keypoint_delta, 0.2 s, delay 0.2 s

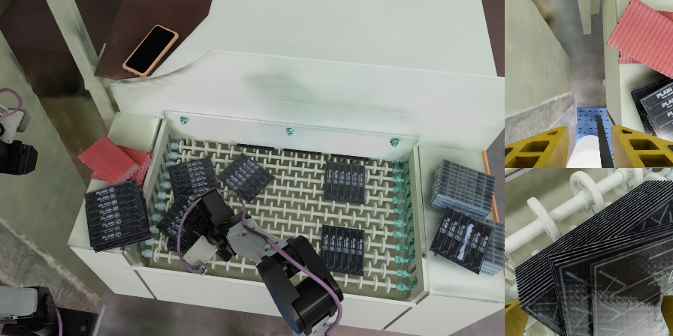R -121 1055 433, -40 87 28, -75 -49 44, 92. L -491 795 501, 6 90 44, 99 1 -15, 29. Camera 1213, 0 86 52, 100 0 0

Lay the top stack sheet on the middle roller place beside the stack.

R534507478511503497497503494 L500500500504500499496499500
